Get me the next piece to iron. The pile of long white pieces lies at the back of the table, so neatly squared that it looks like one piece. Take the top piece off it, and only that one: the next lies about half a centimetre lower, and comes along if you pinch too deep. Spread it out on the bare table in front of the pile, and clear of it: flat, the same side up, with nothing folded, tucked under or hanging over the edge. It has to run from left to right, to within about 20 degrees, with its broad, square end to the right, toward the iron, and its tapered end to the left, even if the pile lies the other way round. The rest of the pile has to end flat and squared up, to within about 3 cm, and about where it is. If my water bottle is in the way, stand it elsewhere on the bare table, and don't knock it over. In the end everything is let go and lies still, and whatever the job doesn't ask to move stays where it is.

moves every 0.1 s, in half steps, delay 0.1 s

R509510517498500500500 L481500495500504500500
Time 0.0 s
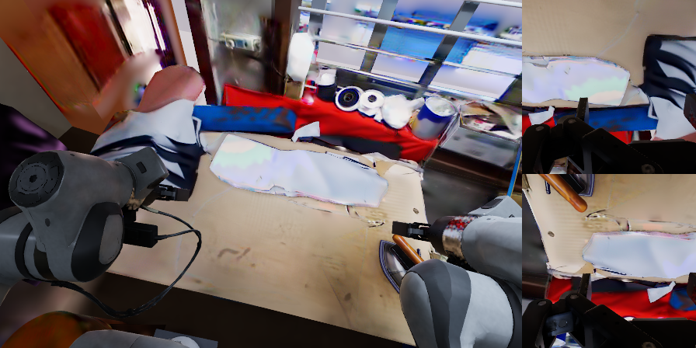C554 R589638308509587549401501516087e551593164 L442637333510587547401502517087e426596182

R518520533496500501500 L462498490500508500500
R536536569490498502491 L426496480498514500500
R546544590488498502491 L405496476496518503500
R552550605486498502485 L388496472496520503492
R552552605488498502493 L386496473498522502492
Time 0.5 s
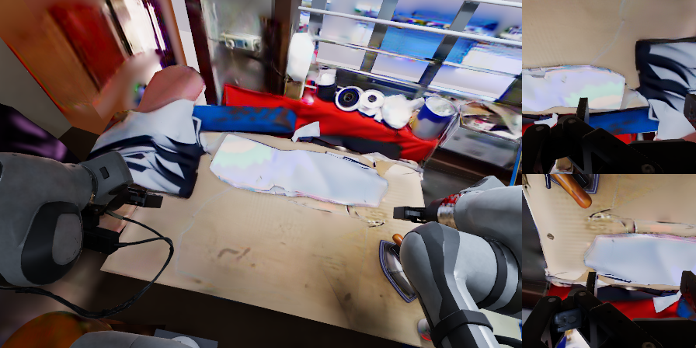C554 R598648325507591541401501515077e557579184 L422637328515588545404501530086e424598181

R552550603486498502487 L383496469498522500490
R552550605486496502493 L381496470496522501500
R553550607486496502487 L382494472496522503494
R555552606489498504493 L383494477496522503500
R552552605487498504487 L382496475496522503493
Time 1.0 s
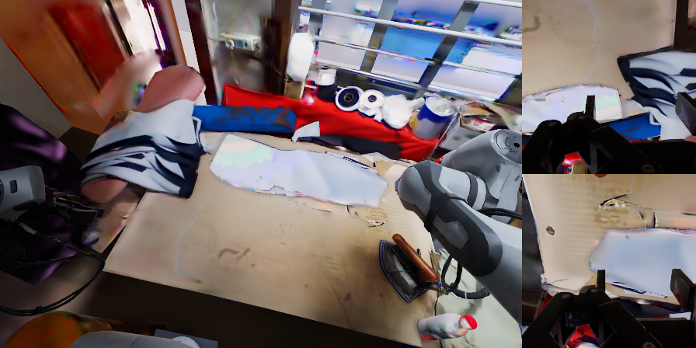C554 R612663351505595530401501513056e567569224 L392636321522589540412500548072e417598183

R552552605486498502493 L382496473496522503500
R550554603486498502488 L392494476496522503494
R550558601486498502494 L401494478496520503500
R549568597486498502489 L427496486496514501500
R547574596486498502494 L450498490498510500500
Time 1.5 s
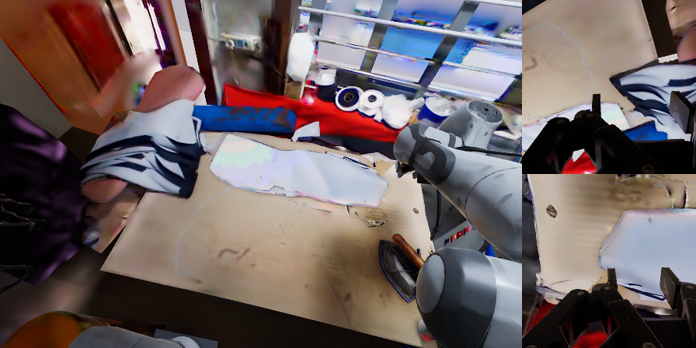C554 R624679377503598518401501512043e573580261 L365635314527590534422500562066e408596189

R539586585487498504492 L479500495
R534590579487498504500 L491500497
R528600568486500502500
R523606561488500502500
R517604552490500502500
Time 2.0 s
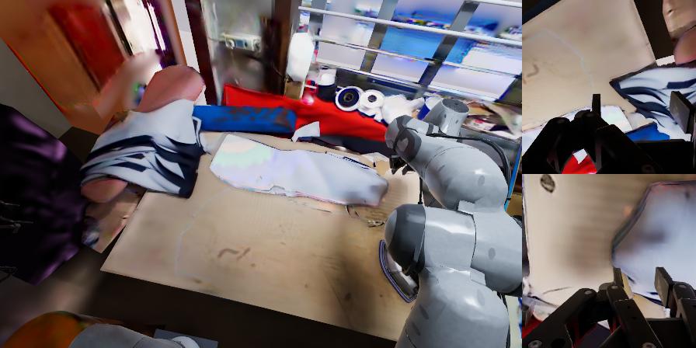C554 R632705395501600506401500511035e581604286 L363635314527590533423500564066e406596191

R516596548490500502500
R512568534492500501500
R508544525494500501500
R506514509
R503500504
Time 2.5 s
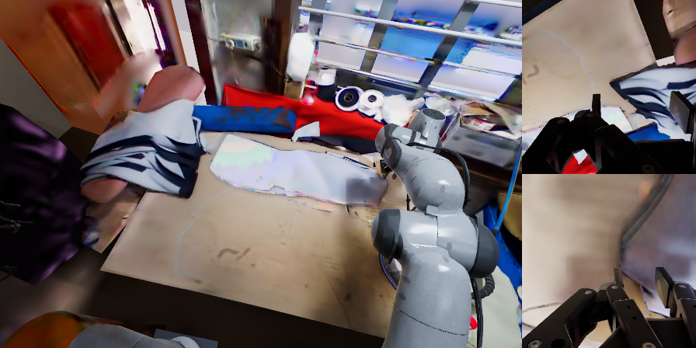C554 R635722403500600500401500510035e586625296 L363635314527590533423500564066e406595191

hold
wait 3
R501506496
R503510493
R505512493
R503510495
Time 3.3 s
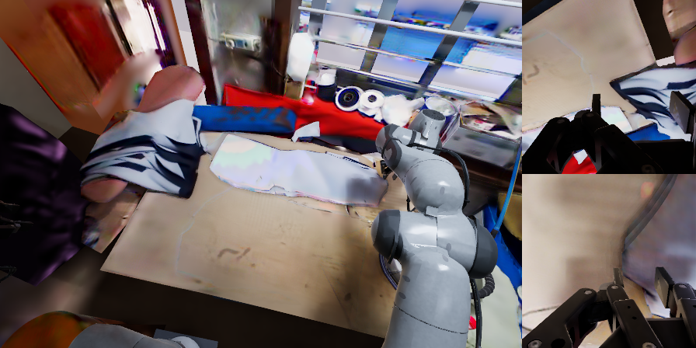C554 R635723402500600499401500511035e586626296 L363635314527590533423500564066e406595191

R503510495
R503508495
R503510495
R503510493
R503510493
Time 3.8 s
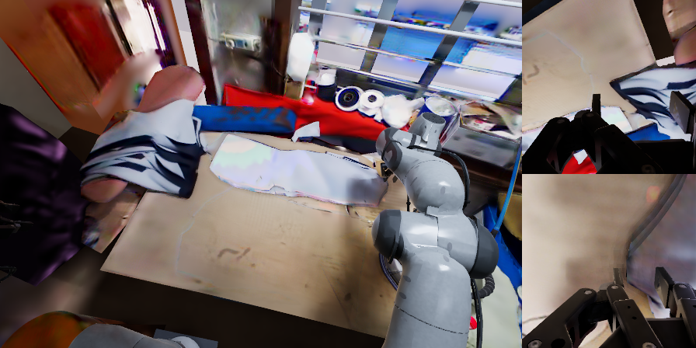C554 R636726401500600499401500511035e587626296 L363635314527590533423500564066e406595191

R503510495
R502512498
R500510500
R500512502
R502514502
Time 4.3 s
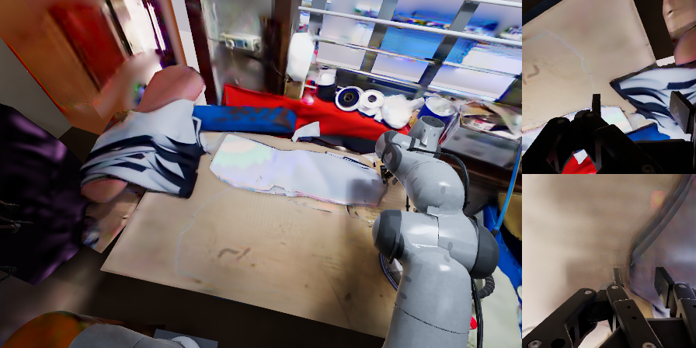C554 R636728400500600499401500511035e587626296 L363635314527590533423500564066e406595191

R502512502
R502512502
R500512502
R500510502
R500512502
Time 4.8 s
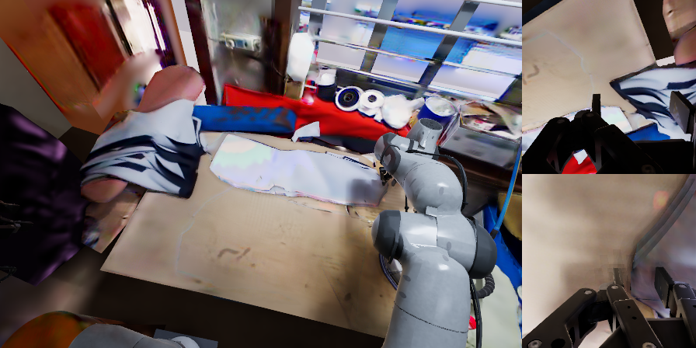C554 R636731400500600499401500511035e587628296 L363635314527590533423500564066e406595191

R500514502
R500514502
R500516502
R500500500
R500500500
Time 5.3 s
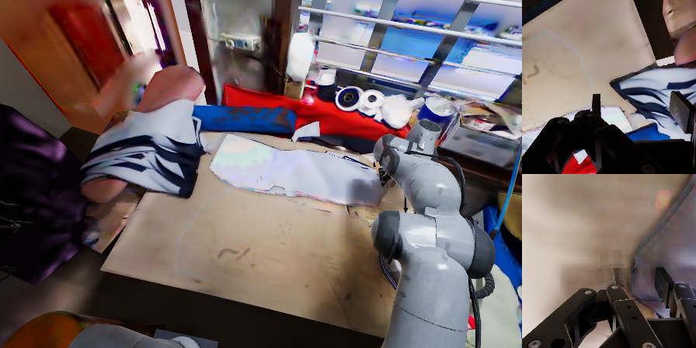C554 R636732400500600499401500511035e587628297 L363635314527590533423500564066e406595191

hold
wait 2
R500496500
R498488500
R498490500500500500465
R498494498500500500465
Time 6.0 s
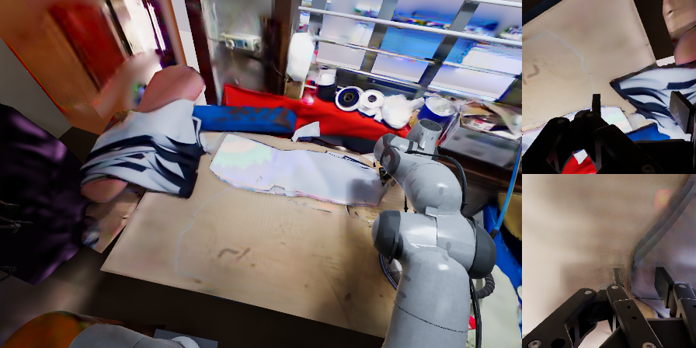C554 R636731400500600500401500511034e587628296 L363635314527590533423500564066e406595191

R500500498500500500467
R500498500500500500477
R502496500500500500486
R502498500500500500486
R502498500500500500486
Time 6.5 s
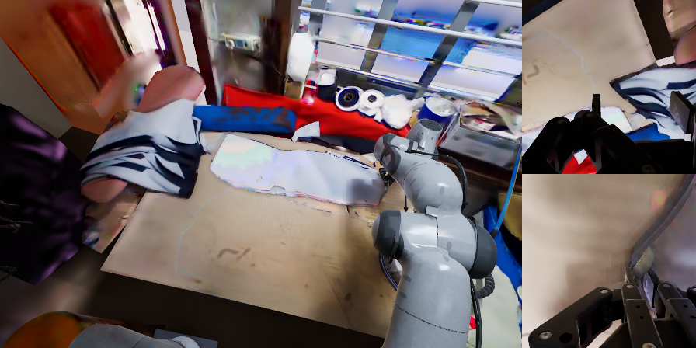C554 R636731400500600500401500511013e587627296 L363635314527590533423500564066e406595191

hold
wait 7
R498486500
R496470499
R491452497
R489448498498500498491
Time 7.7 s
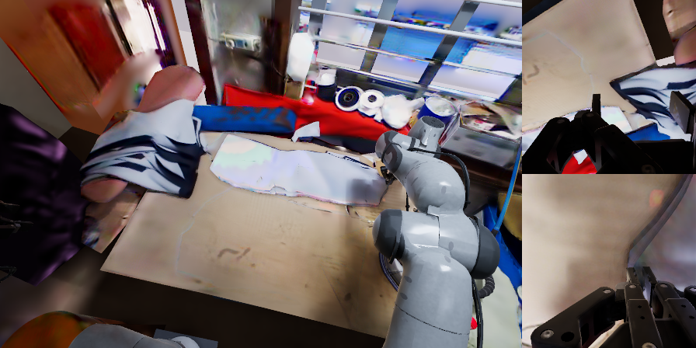C554 R635725400499600500401499510009e586624295 L363635314527590533423500564066e406595191

R489448498498500498491
R487450498500502500491
R489450498
R489450498
R492458499
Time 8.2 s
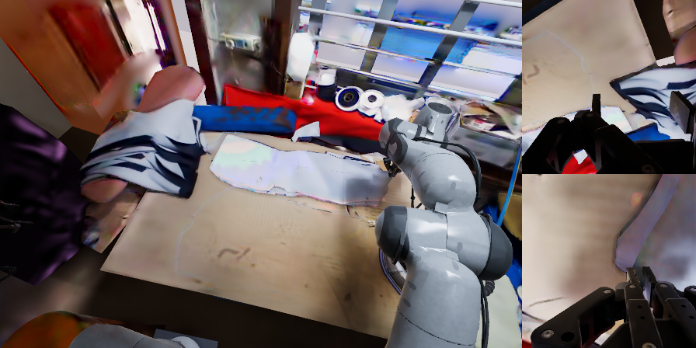C554 R633711400499600500401499510009e585617293 L363635314527590533423500564066e406595191

R495466497
R500486498
hold
R502504500
hold
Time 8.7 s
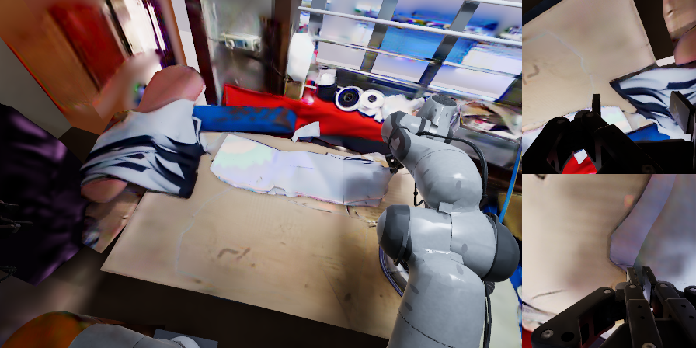C554 R632707399499600500401499510009e584614292 L363635314527590533423500564066e406595191

hold
hold
hold
hold
R492482499
R481462497
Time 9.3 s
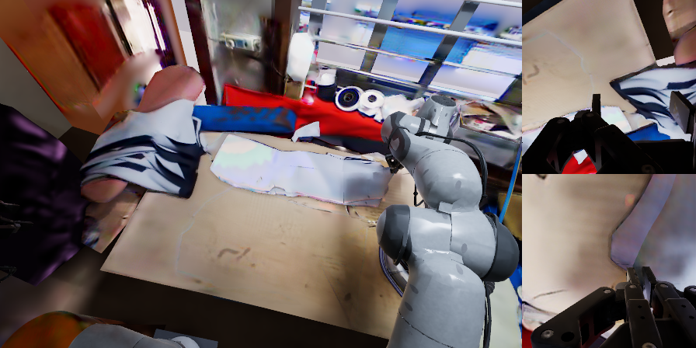C554 R632706400500600500401500511009e583612291 L363635314527590533423500564066e406595191

R464428490
R455408485502500500491
R448394480
R445394477502498500491
R443396473
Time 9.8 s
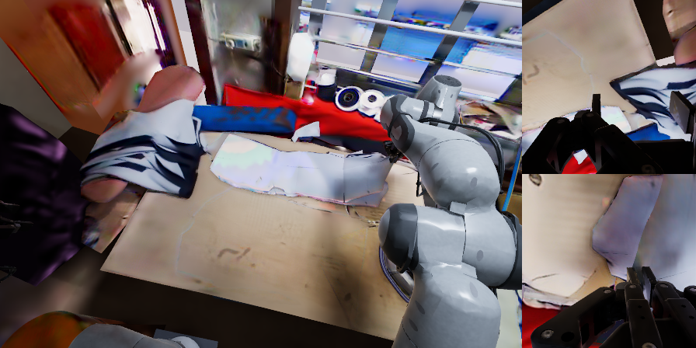C554 R620682397500600502401500510009e577599284 L363635314527590533423500564066e406595191

R442398471500496500491
R442398467498494500491
R441398465498492500491
R439400462498492500491
R438402458498492500491
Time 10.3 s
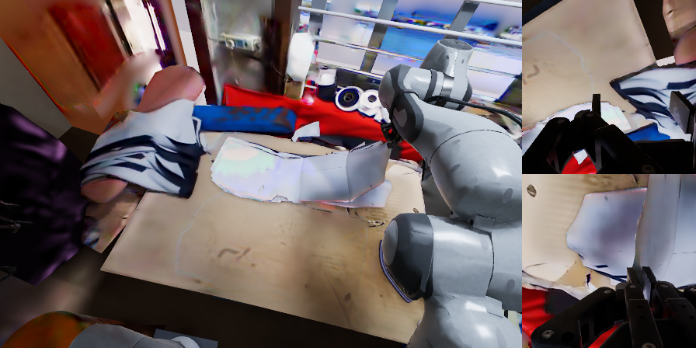C554 R605655390500600503400500505009e571586273 L363635314527590533423500564066e406595191

R438404456496492501491
R438404458496492501491
R440404456498488500491
R441402453498484500491
R446402446498480500491
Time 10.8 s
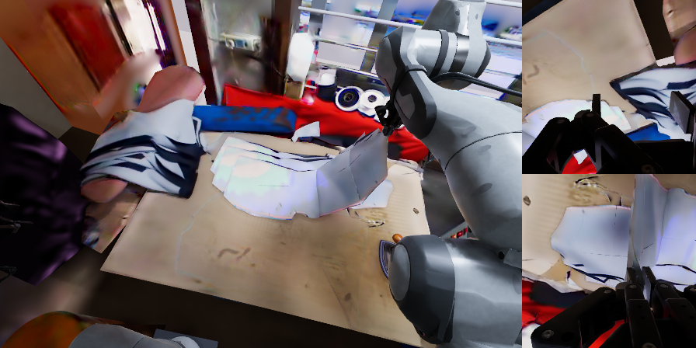C554 R589629379500600501400500494009e567578262 L363635314527590533423500564066e406595191

R448404446498478498491
R451404441498474498491
R455404437498470500491
R462404429498464500491
R463406427498460500491
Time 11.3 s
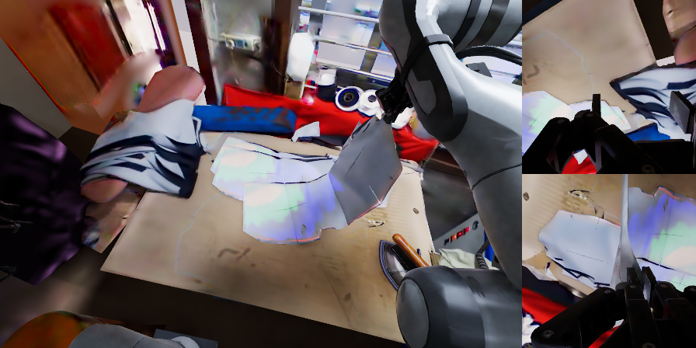C554 R577603363500600500405500468009e564573252 L363635314527590533423500564066e406595191

R463410425498454500491
R467414426498450500491
R474428431500446500491
R475440437500444500491
R481460448500444500491
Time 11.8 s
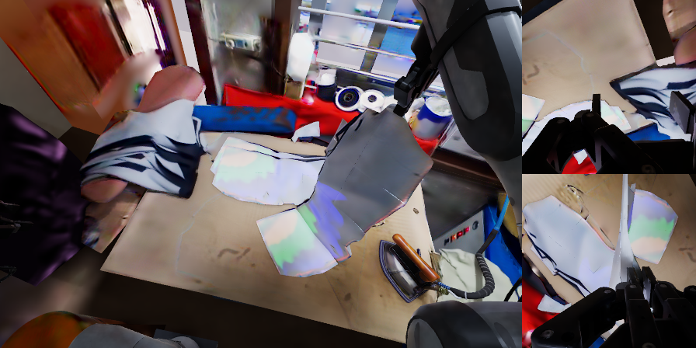C554 R569584346500600500427500432009e563571244 L363635314527590533423500564066e406595191

R486472454498446500491
R492486463500446500491
R492494465500444500491
R493500469500444500491
R495500472500444500491
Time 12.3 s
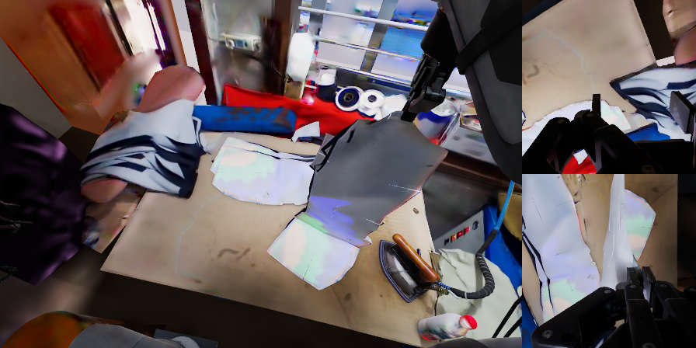C554 R566578335500600500476500403009e563569236 L363635314527590533423500564066e406595191

R496502476500444500491
R496504478500444500491
R497508482500444500491
R497510484502444500491
R498514488502444500491
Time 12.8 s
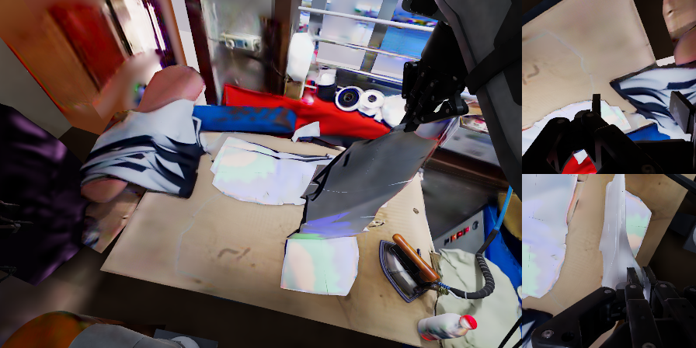C554 R565580330500600499528500404009e563568229 L363635314527590533423500564066e406595191

R496514490500444500491
R499516494500446500491
R499516496500446500491
R499516494500448500491
R499514494500452500491
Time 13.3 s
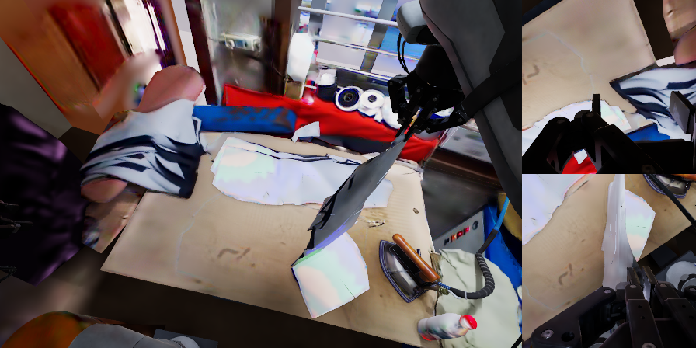C554 R564584328500600499571499430009e564568225 L363635314527590533423500564066e406595191

R500510498502464500491
R499508496500476500491
R499502496500490500491
hold
hold
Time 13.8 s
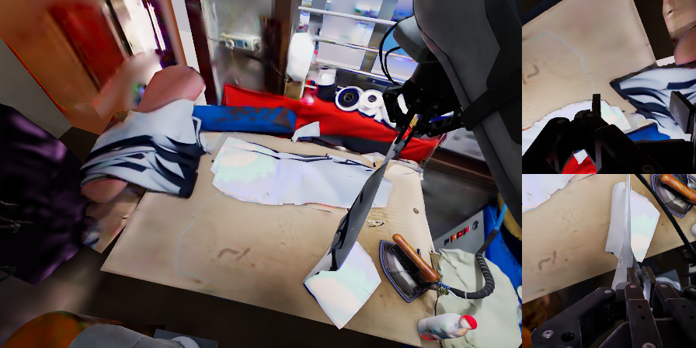C554 R564585328500600499583499444009e564568223 L363635314527590533423500564066e406595191

hold
hold
hold
hold
hold
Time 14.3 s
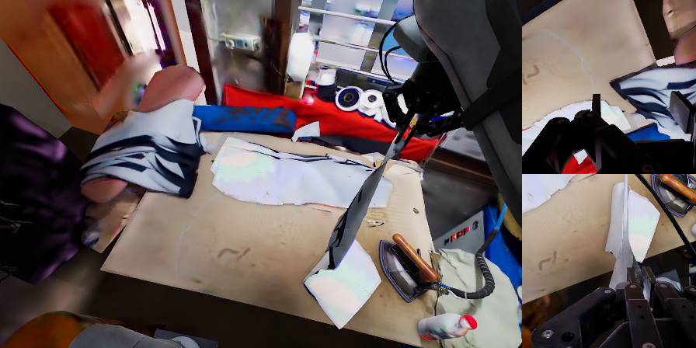C554 R564585328500600500583499444009e564568223 L363635314527590533423500564066e406595191

hold
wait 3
R482504501500496502491
R466506504
R442512506500492500491
R428516508500490500491
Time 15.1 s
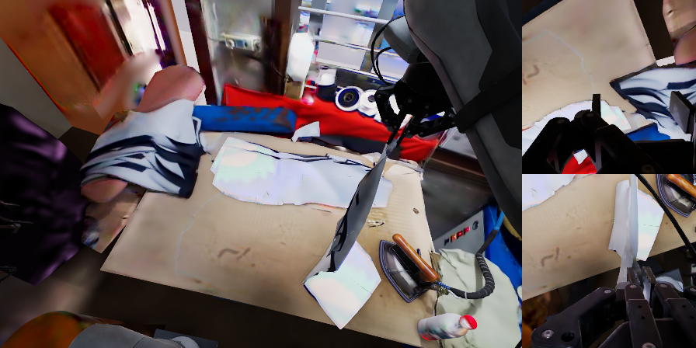C554 R559586328500600500584500446009e564568223 L363635314527590533423500564066e406595191

R411520511500488500491
R403520513500486500491
R399524513500484500491
R401526513500486500491
R407538512500486500491
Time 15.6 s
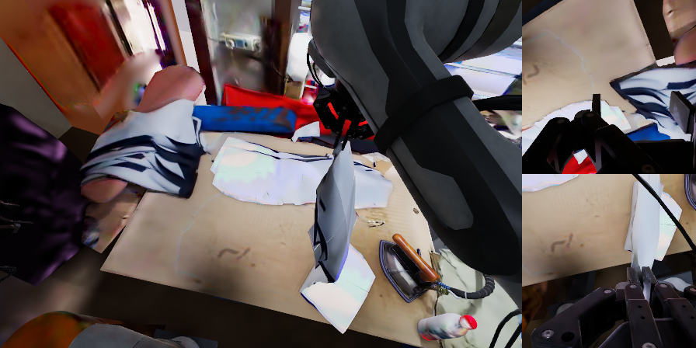C554 R532592330500600500591500459009e561568225 L363635314527590533423500564066e406595191

R408548510500484500491
R414560507500482500491
R420564508500482500491
R422568507500482500491
R422572507500482502491
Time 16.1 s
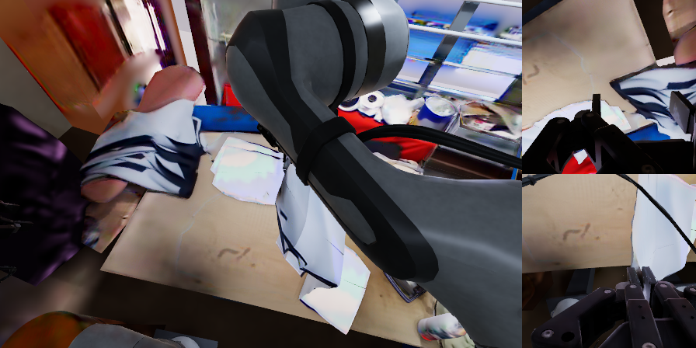C554 R512605332500600499596499474009e558568228 L363635314527590533423500564066e406595191

R428576506500484502491
R436580507502488500491
R438584506502488500491
R441586508500490500491
R437582509500492502491
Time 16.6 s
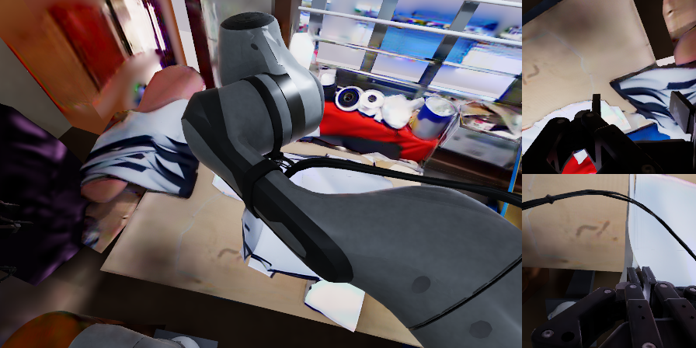C554 R492628332500600499599500488009e554569232 L363635314527590533423500564066e406595191

R433580509500492502491
R422570505501494506491
R418562506501498506491
R414556509501500508491
R410556507501500508491
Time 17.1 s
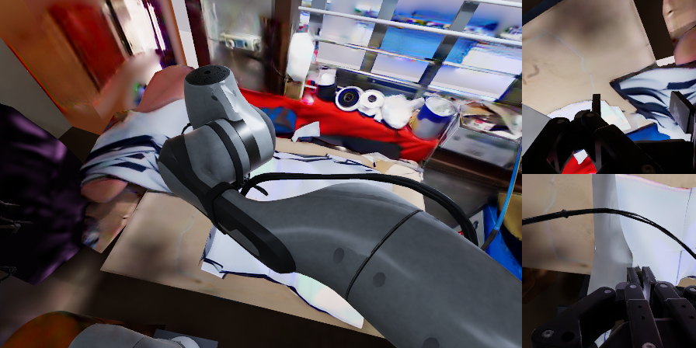C554 R472645334496600500600504492009e549571240 L363635314527590533423500564066e406595191

R412560509502500510491
R417562510499500508491
R420566510499502508491
R418566510501502508491
R418566510502500510491
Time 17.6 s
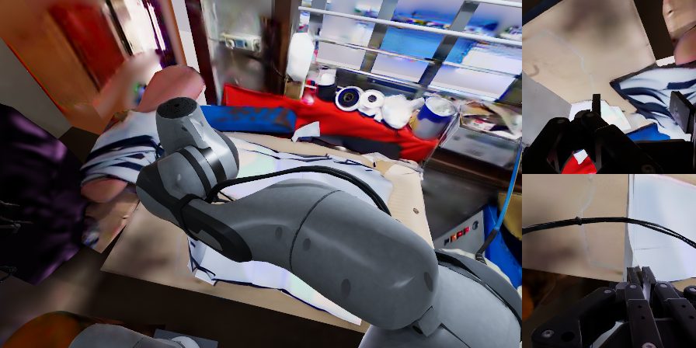C554 R450662335488599500599512491009e540576250 L363635314527590533423500564066e406595191

R417564512501500508491
R416560516499500508491
R414558517501500508491
R414558519502500510491
R416560518502500510491
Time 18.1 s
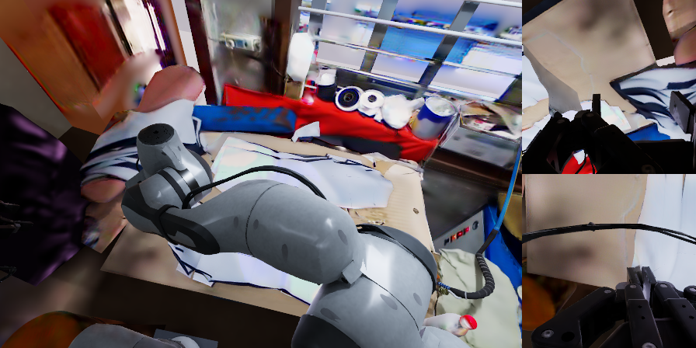C554 R428678338480598501598520492009e530586262 L363635314527590533423500564066e406595191

R418564520501500508491
R420564520501500508491
R426560517501502508491
R434560517501502508491
R452548514
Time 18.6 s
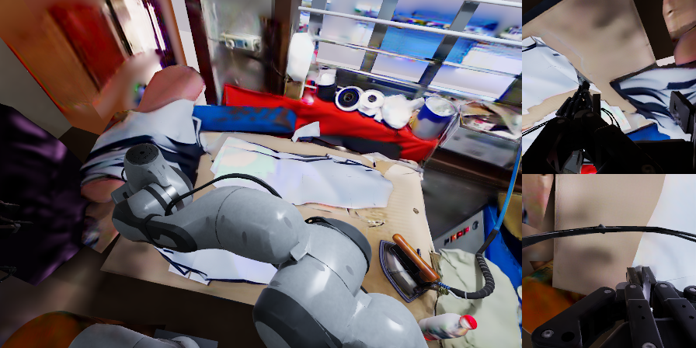C554 R408695341473596502596527492009e519600270 L363635314527590533423500564066e406595191

R462536513501500504491
R473524511
R477524510
R473542509501500504491
R463554510
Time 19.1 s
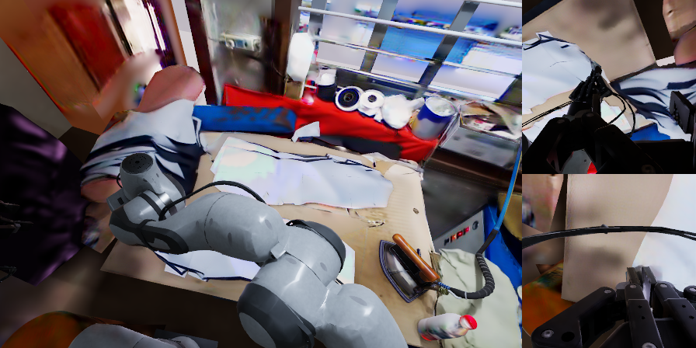C554 R400704342471596502595529492009e513611274 L363635314527590533423500564066e406595191

R467560512
R473552511
R485536509500500502491
R491528508
R491542508
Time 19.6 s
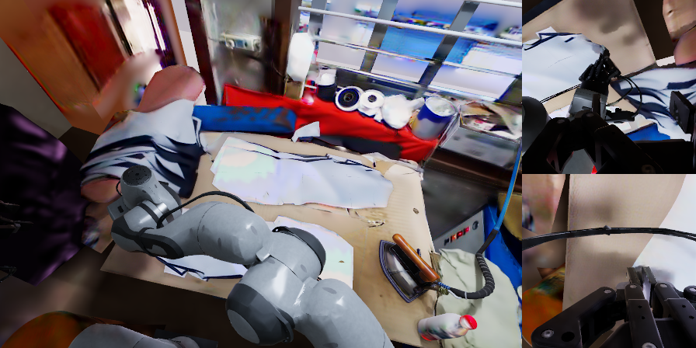C554 R394715343470595502595530492009e508621276 L363635314527590533423500564066e406595191

R487558508
R487566508
R493560509
R499542506
R499534506
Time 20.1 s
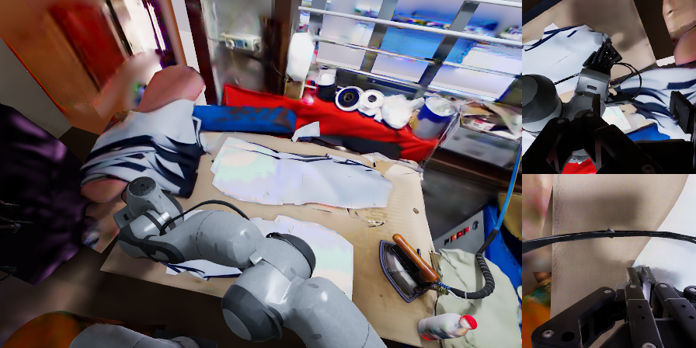C554 R392729343470595502595530492009e505631277 L363635314527590533423500564066e406595191

R499518506
R501506506
R503502504
R503504504
R503504504
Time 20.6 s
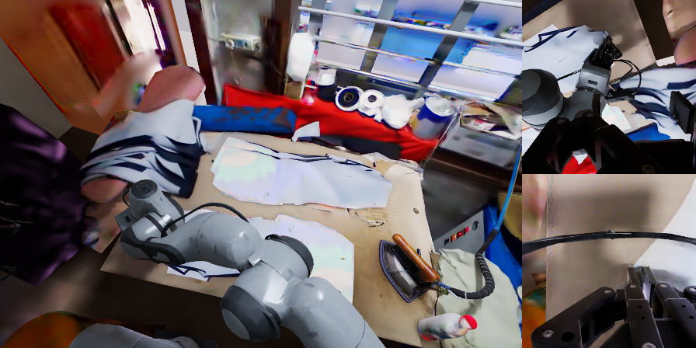C554 R392732344469595502595531492009e504634277 L363635314527590533423500564066e406595191

R503504504
R503502504
R503502504
R502502502
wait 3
R502500500500500500526
R502500500500500500526
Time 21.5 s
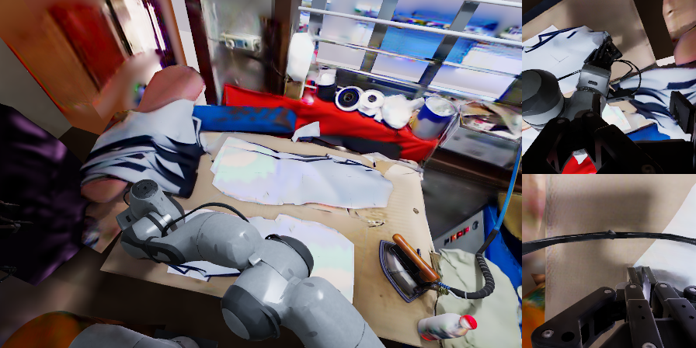C554 R392732344469595502595531492009e504634277 L363635314527590533423500564066e406595191

R500500500500500500526
R500500498500500500517
R502502498500500500508
R504504497
R502502498
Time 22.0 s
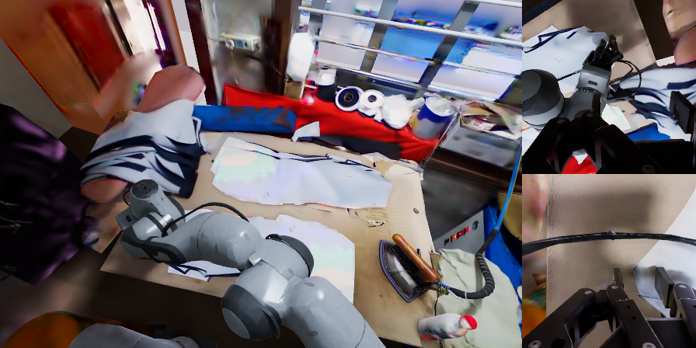C554 R392732344469595503595531492035e505633278 L363635314527590533423500564066e406595191

hold
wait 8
R508482499
R512462498
R522430500498502500500
R524410500498504500500
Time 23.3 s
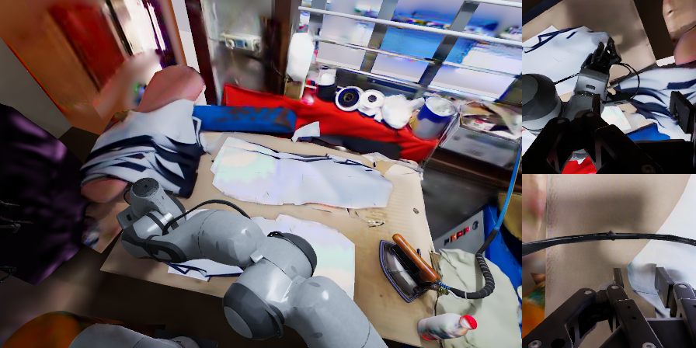C554 R394726344469595503595531492035e507626277 L363635314527590533423500564066e406595191

R547412504500512498500
R563420510499520496500
R589446519499530494500
R602462527499540492500
R613478530498546490500
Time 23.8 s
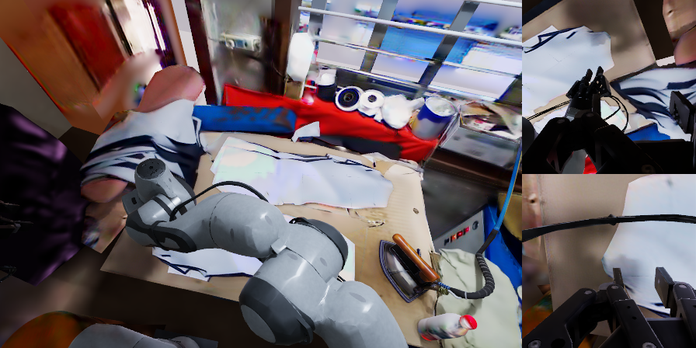C554 R414709349476597507592525470035e517607274 L363635314527590533423500564066e406595191

R608480528496546490500
R609480530494546491500
R611482534494548491500
R611482532494548491500
R609482530493546493500
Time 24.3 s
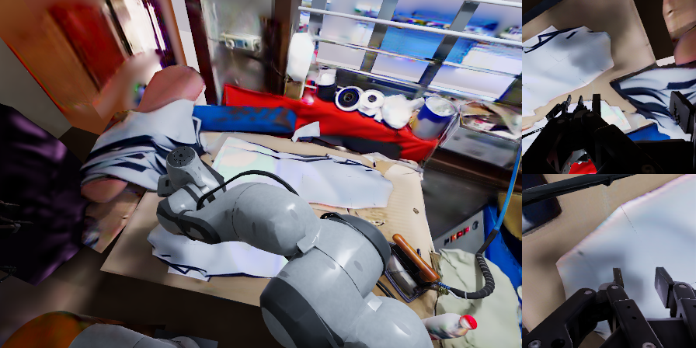C554 R445706358490599510572514432035e526595271 L363635314527590533423500564066e406595191

R609480530491546495500
R609480532491548495500
R607486531491546495500
R603492531491544495500
R599508532493544497500
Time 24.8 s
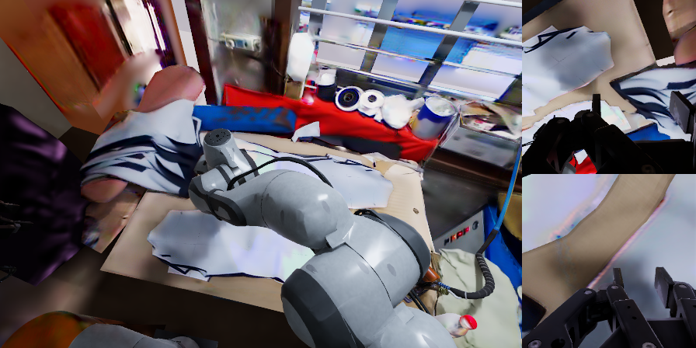C554 R476704366499600503536503407035e533590270 L363635314527590533423500564066e406595191

R595518533494542499500
R580538527496538501500
R572552528498534500500
R555562527500530502500
R549564524502526502500
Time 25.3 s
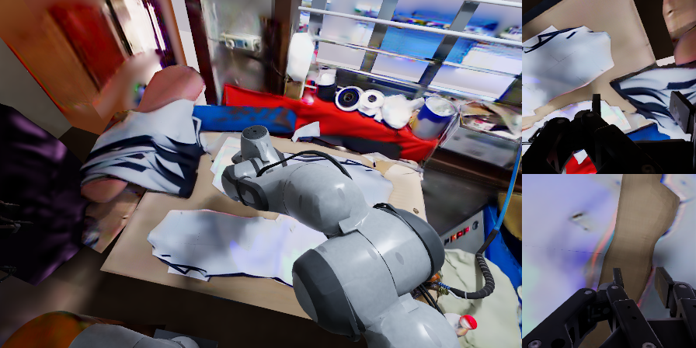C554 R499715372501600499502499400035e537592275 L363635314527590533423500564066e406595191

R536546520502518502500
R523532516502514502500
R502506510502508502500
R495496507
R493494505
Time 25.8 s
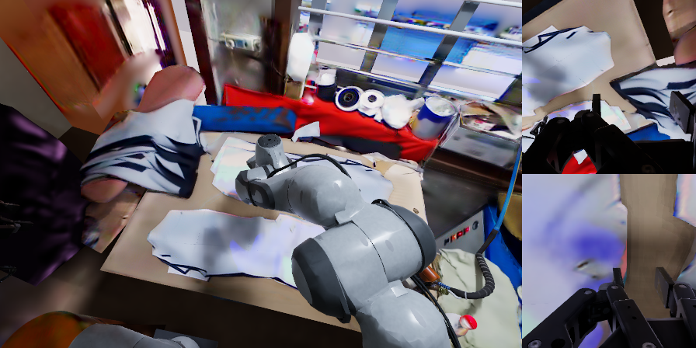C554 R505723375500600499491499400035e538596279 L363635314527590533423500564066e406595191

R495494505
R495494507
R494496503
hold
hold
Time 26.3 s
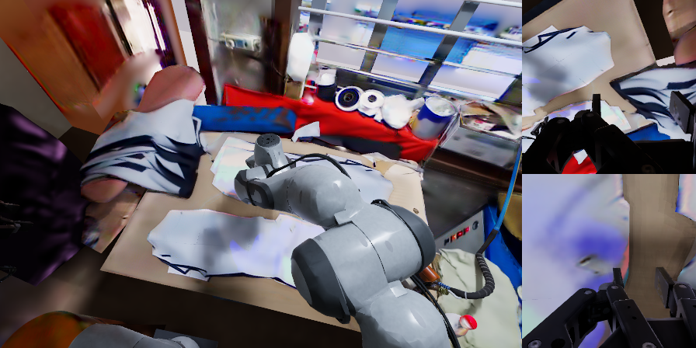C554 R505723375500600500491500400035e538596279 L363635314527590533423500564066e406595191

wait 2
R500506502
R501512504
R501514506
R501514508
R501512506
R499512506
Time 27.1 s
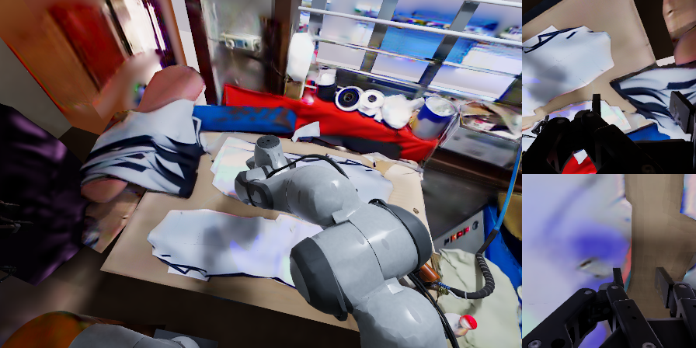C554 R505725376500600500491500400035e537598280 L363635314527590533423500564066e406595191

R499512506
R499514506
R499512504
R499514504
R499514504
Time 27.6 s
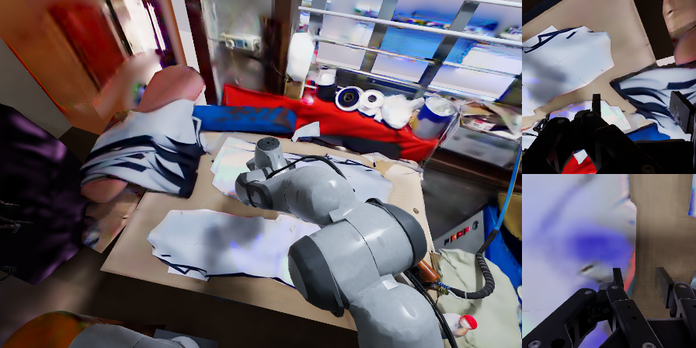C554 R505728376500600500491500400035e537599281 L363635314527590533423500564066e406595191

R499512504
R498512502
R498512502
R498510502
R498512502
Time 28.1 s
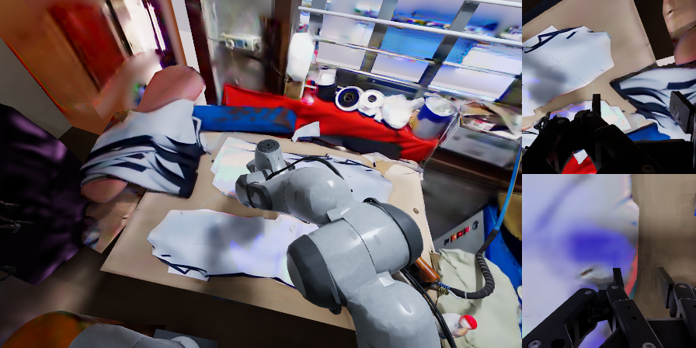C554 R505731377500600500491500400035e537601282 L363635314527590533423500564066e406595191

R498512502
R498512502
R499514504
R498514502
R498512502
